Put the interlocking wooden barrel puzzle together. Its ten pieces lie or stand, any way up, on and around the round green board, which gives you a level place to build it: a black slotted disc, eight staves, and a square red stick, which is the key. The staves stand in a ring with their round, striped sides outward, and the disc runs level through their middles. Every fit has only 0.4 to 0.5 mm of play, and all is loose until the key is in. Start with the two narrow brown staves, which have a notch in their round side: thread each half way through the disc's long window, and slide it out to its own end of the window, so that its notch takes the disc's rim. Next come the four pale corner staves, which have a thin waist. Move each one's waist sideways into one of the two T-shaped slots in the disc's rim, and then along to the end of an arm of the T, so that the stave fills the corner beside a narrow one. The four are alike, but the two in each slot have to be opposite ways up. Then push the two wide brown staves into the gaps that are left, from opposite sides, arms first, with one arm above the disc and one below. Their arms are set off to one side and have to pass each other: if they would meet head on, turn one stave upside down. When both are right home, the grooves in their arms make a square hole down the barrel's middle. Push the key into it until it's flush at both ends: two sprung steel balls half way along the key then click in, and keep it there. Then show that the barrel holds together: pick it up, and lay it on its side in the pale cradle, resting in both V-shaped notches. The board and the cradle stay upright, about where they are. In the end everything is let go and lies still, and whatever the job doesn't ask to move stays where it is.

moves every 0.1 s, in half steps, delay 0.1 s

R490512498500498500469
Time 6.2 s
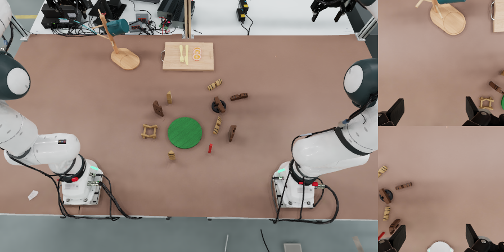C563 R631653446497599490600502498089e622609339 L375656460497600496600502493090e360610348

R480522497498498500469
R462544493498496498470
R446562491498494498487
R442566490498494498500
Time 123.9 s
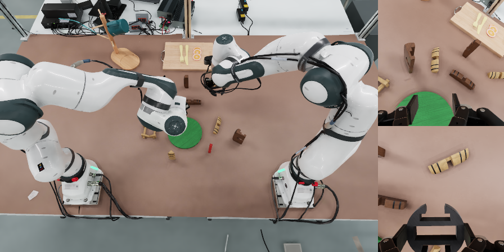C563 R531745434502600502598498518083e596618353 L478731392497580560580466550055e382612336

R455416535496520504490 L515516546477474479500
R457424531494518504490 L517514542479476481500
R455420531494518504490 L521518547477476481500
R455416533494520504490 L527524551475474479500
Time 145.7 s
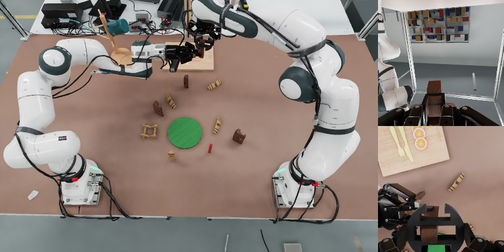C563 R512689457500600500596500473083e586628364 L510700456594479475525499597021e358671407

L500458498
L500458498
L500462498
L500468498
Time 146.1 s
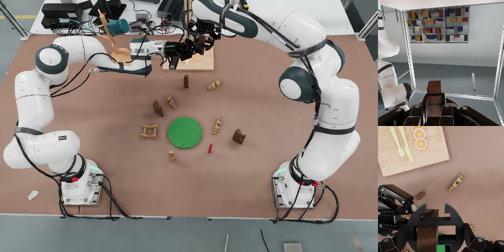C563 R512689457500600500596500473083e586628364 L511695456595479476525499597021e357668406

L500478498
L500486498
L500492498
L500492498
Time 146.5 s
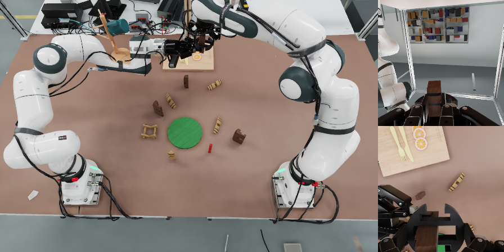C563 R512689457500600500596500473083e586628364 L511693456595479476525499597021e357667406

L500494498
L500494500
hold
hold
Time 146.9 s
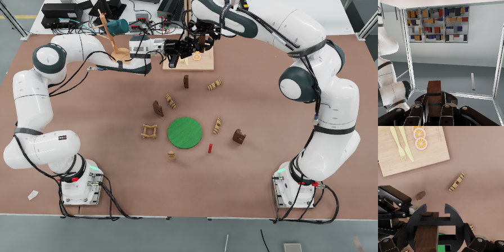C563 R512689456500600500596500473083e586628364 L511692456595479476524500597021e356666406

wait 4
L498502500
L496502500
L492500502500502498490
L488500502
L488500502
L488498502
